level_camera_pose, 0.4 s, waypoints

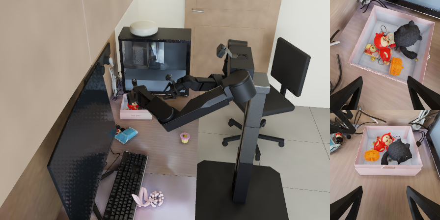R -1 1091 1762, -82 57 0, 0 0 100, 70. L -172 1080 1670, -20 78 59, 95 0 32, 70. Camera 1217, 0 56 83, 100 0 0
R500773690418557500500500600070 L457770667480578559595500532070

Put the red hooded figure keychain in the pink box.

done
